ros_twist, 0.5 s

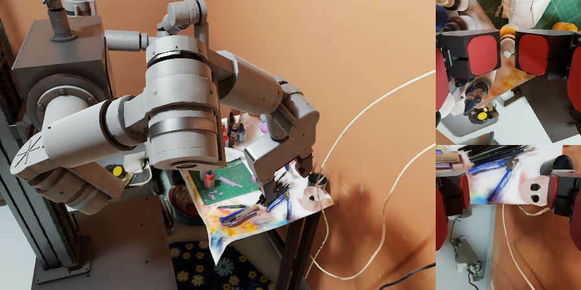R 539 -250 167, 33 30 -90, 91 15 39, 106. L 389 155 118, 1 0 -100, -52 -85 -1, 2. Camera 139 -895 884, 22 75 -62, 96 -27 0

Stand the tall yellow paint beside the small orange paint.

right_twist: {linear: {x: 0.000, y: 0.000, z: 0.000}, angular: {x: 0.00, y: 0.00, z: 0.00}}
right_gripper: {position: 0.106}
left_twist: {linear: {x: -0.101, y: -0.049, z: -0.011}, angular: {x: 0.00, y: 0.00, z: 0.00}}
left_gripper: {position: 0.000}
